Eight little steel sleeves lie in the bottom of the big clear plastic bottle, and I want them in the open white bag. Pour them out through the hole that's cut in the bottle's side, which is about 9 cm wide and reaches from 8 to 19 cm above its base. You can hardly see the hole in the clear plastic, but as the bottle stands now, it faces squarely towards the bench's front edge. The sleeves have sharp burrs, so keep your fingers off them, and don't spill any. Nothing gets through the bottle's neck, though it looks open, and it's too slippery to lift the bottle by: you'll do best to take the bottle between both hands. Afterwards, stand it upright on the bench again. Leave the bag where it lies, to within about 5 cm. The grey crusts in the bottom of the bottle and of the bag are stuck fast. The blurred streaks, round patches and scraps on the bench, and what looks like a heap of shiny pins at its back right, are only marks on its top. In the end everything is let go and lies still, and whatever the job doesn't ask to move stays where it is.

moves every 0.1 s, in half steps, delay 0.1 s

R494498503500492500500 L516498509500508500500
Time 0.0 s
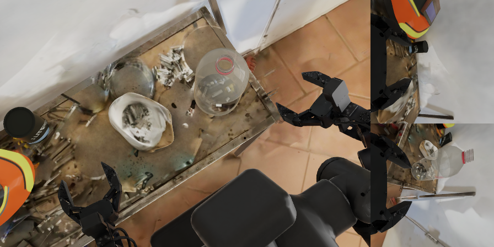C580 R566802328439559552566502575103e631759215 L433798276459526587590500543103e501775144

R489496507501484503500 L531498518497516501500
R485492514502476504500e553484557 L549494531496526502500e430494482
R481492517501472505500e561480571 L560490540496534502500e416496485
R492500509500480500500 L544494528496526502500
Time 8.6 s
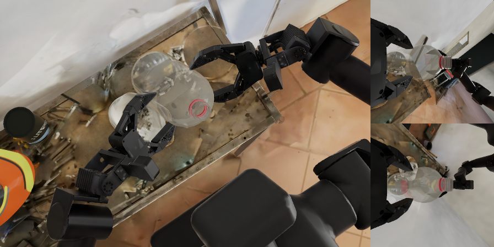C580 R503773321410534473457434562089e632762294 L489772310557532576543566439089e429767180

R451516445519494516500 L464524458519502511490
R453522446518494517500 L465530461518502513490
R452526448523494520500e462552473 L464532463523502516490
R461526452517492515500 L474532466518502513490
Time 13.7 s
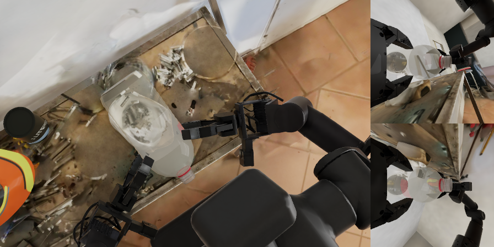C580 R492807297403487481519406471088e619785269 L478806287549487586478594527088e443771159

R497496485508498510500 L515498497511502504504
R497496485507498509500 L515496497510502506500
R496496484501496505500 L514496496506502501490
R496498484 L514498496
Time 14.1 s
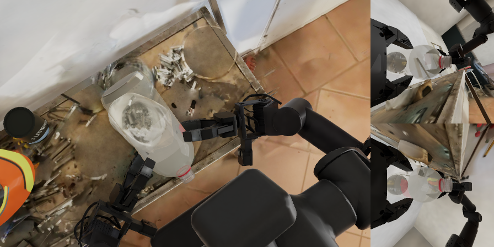C580 R493806297403484480523409464088e619785269 L478806286550483585473590534088e444772159

R497498485 L514498499501502498504
R497496485 L514496499
R496496484 L514496499499504497490
R496496484 L514496499
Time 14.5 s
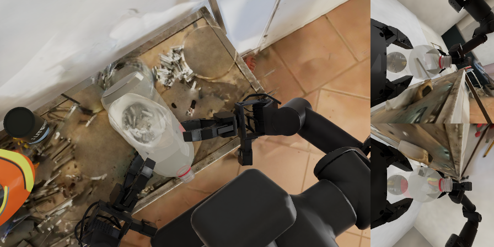C580 R493807297404483480523409464088e619785269 L478807286550483585473590534088e445772159

R496496484 L515496497499502497504
R497496482 L514496496
R497496482 L514496496499502497490
R496496484 L515496497
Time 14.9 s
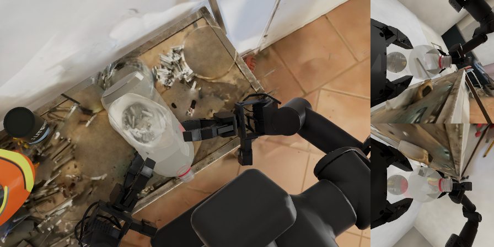C580 R493807297404483480523409465088e619785269 L478807286550483585473590534088e445772159

R496496484 L515496497501504498504
R496496484 L515496497
R491494483486498492500 L508494498488504488490
R484492484473498482500 L502492497475502479490
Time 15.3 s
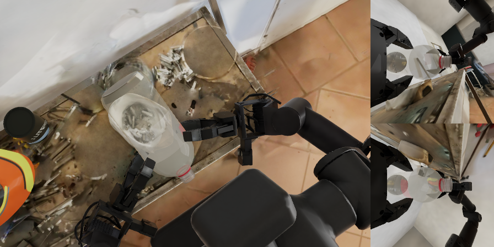C580 R492807297403484480522408466088e619785269 L478807286550484585475591532088e444772159

R488482486470496480500 L504482500472504477504
R492480490471494483500 L508480502473504479500
R491470495471494483500 L508470507473504479490
R489464498471496483500 L504464509474504478490
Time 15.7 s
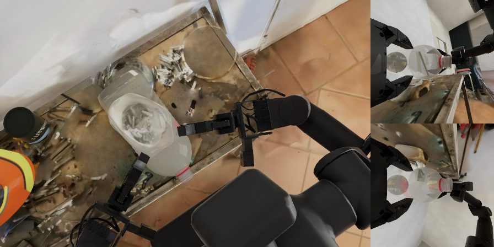C580 R491805298402496483507401486088e619784270 L476805288547494588489599512088e440767158

R487456499471496483500 L503456511474504478504
R486452501471496483500 L503452515473504479500
R484448504471496485500 L501448517474506480490
R482448503471496485500 L500448519475506479490
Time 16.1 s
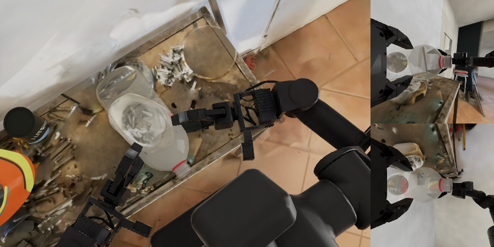C580 R488798302402508483490401511088e619784275 L474798291547507588507599488088e434761159

R478446506472496484500 L499446521475504479504
R478444506472494484500 L499446521475504479500
R491444499475494487500 L513446517478504482500
R505446496480496491500 L525446513483504485500
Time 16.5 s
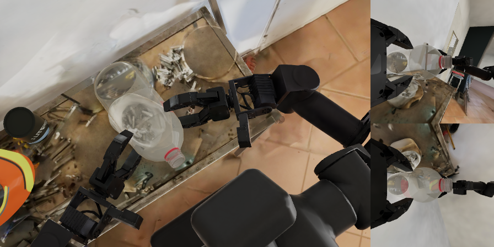C580 R486791306403517481477407529088e619782281 L471791295549516586520593471088e430757161

R522440499478496487500 L545440515481506482500
R535432504471496483500 L556434519474506478500
R549432515471498483500 L569432529474506478500
R557438522471498483500 L577434534475506476500
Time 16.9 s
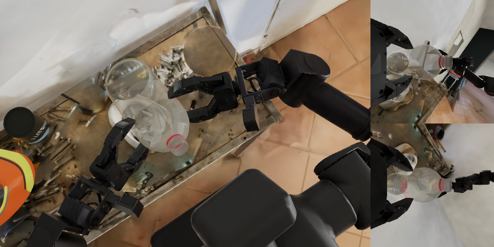C580 R492781310406526477466418546088e624776286 L476782300551526582532583454088e428757165

R557450529472498484500 L581442536477506477490
R553458532476500486500 L581446536480506479490
R543468525481500489500 L571454530487506483504
R546472525481500489500 L575456530487506483500
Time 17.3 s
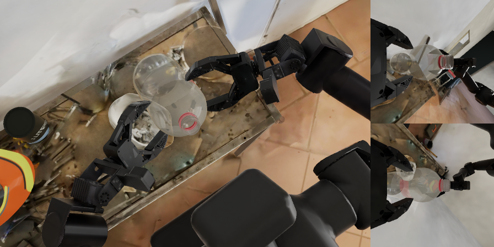C580 R504773317410533471456435562088e631766291 L488775308556535576544565438088e430768178

R553474529478498487500 L580460533482506480500
R548480528482500487500 L576458529485508482500
R549486531480500486500 L575458530487508483500
R555492533475500483500e510474511 L583464533483506478500
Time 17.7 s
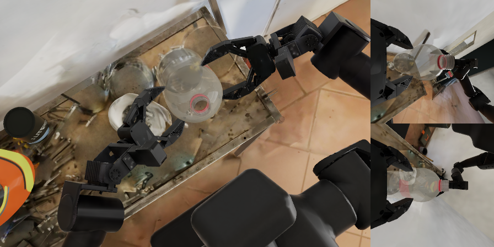C580 R513769323413536466451448570088e635760293 L497772314559539571550551430088e433774192

R544494528480500486500e507482509 L572466528487506483500e534526588
R544502528479500485500 L569474529485506482500
R553512532472500481500 L576484533479506476500
R536510521482500487500 L557482525489506484500
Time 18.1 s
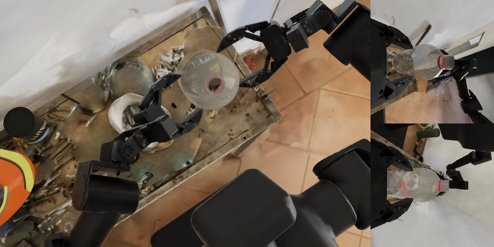C580 R523768330417540460446467577088e636755296 L508772320564543564555532423088e439778208

R528526516482500487500 L548498521487506483500
R533544515472498481500 L552522522478504478500
R531560511470498480500 L549542520477504477500
R517558503479498485500 L534540513484504484500
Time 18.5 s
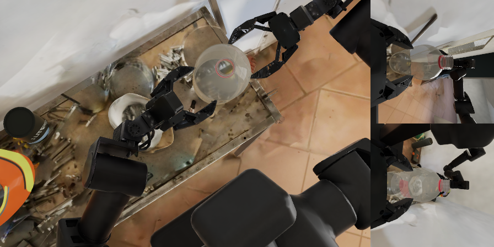C580 R531775335422542454444486582088e636752299 L516777325570544556557513419088e446781217

R508552495483498490500 L526534506489504487500
R502542492490498494500 L521526503494502490500
R499534490492496498500 L518518501498502492500
R497528489494496499500 L513512501500502496500
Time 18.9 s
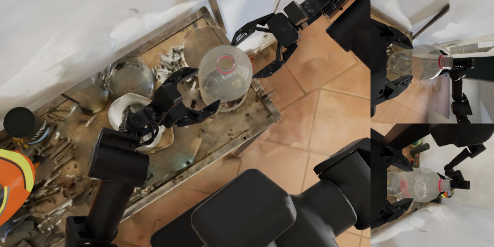C580 R533784336425543451444498583088e634753300 L518786326573544552557502418088e449783218

R495522488 L513508501502504497500
R495516488496498500500 L513502501502504497500
R496510486 L513496498
R498508487 L513494498
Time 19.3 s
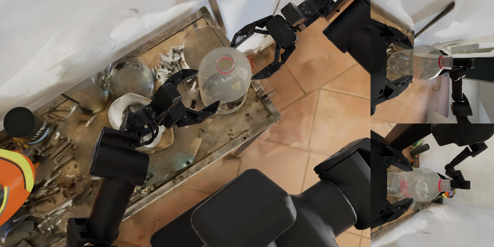C580 R533788337425543450444500583088e633755300 L518790326574544551557500418088e450784217

R498510487 L513498498
R498514487 L513500498
R497514489 L513500498
R495518488 L513504498
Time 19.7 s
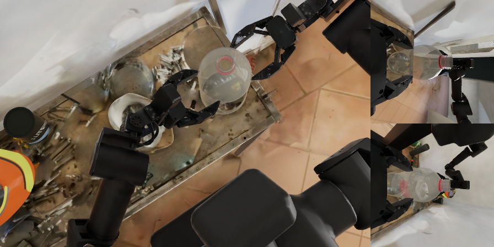C580 R533789337425543450444500583088e633756300 L518791326574544551557500418088e450784216

R496516486 L513504498
R498514487e502496501 L511502497e494498499
R498512487 L510502494e494496499
R500512488 L509502493
